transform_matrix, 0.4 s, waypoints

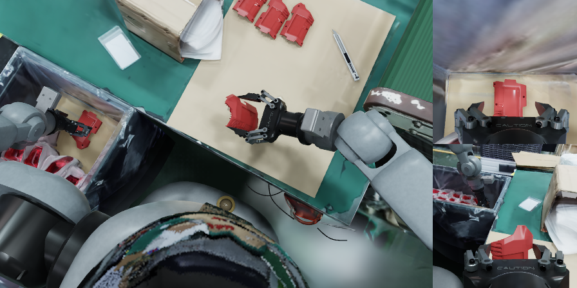R 325 71 138, -4 83 -56, 99 12 10, 71. L 174 514 -182, 25 -1 -97, -5 -100 0, 88. Camera 112 18 993, 15 7 -99, 42 -91 0
right matrix: -0.146 0.988 -0.045 0.325 0.545 0.118 0.830 0.071 0.825 0.097 -0.556 0.138; gripper: 0.071
left matrix: 0.966 -0.053 0.255 0.174 -0.051 -0.999 -0.015 0.514 0.255 0.001 -0.967 -0.182; gripper: 0.088

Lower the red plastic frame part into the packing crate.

right matrix: 0.243 0.970 -0.031 0.316 0.316 -0.049 0.948 0.112 0.917 -0.240 -0.318 0.162; gripper: 0.031
left matrix: 0.962 -0.060 0.267 0.175 -0.058 -0.998 -0.017 0.511 0.267 0.000 -0.964 -0.089
